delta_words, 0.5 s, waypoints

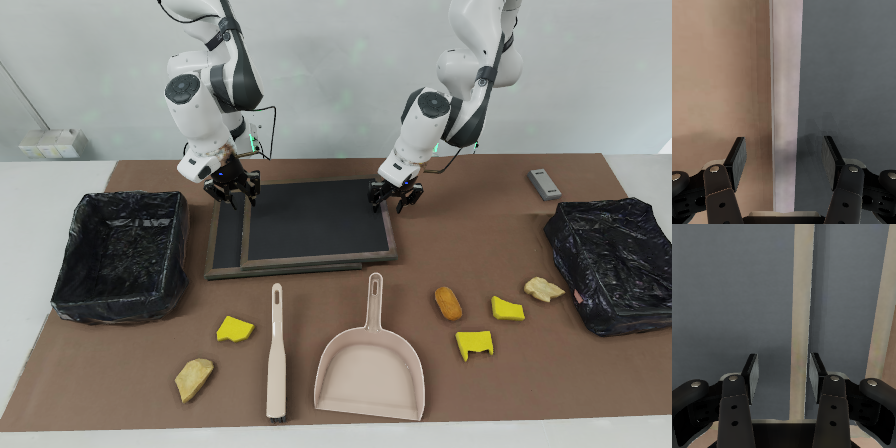R -235 764 641, 16 99 0, -98 16 -10, 45. L 140 828 673, -18 98 -1, -98 -18 -9, 64. Camera 889, 0 80 60, 100 0 0

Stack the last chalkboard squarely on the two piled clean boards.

R left 1 up 15 near 4 tipaway 1 cw 1 tipleft 1 close 1 L left 4 down 1 near 2 tipnear 1 cw 1 tipleft 3 close 1
